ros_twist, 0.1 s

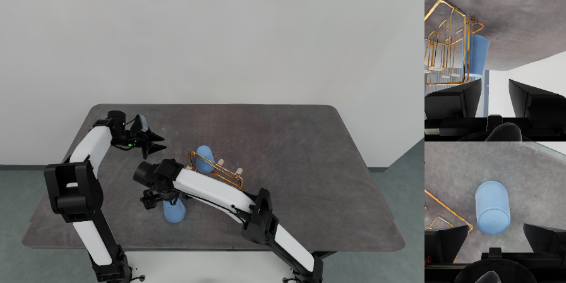R 216 153 128, 20 13 -97, -31 95 7, 87. L 423 202 177, 27 -81 -53, 95 32 -1, 39. Camera -93 2 823, 63 1 -78, 1 -100 0

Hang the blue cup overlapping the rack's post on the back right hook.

right_twist: {linear: {x: 0.006, y: 0.007, z: -0.079}, angular: {x: -0.21, y: 0.09, z: -0.03}}
right_gripper: {position: 0.087}
left_twist: {linear: {x: 0.000, y: 0.000, z: 0.000}, angular: {x: 0.00, y: 0.00, z: 0.00}}
left_gripper: {position: 0.039}
